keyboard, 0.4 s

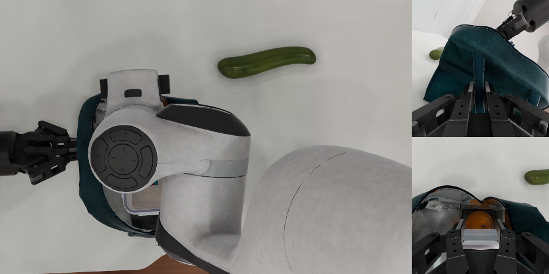R -93 858 220, -3 93 36, 100 0 7, 43. L -207 902 186, 100 4 7, 8 -55 -83, 12. Camera 1010, 0 97 22, 100 0 0

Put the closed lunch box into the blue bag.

R> d1 f9 s6 x40 L> x12
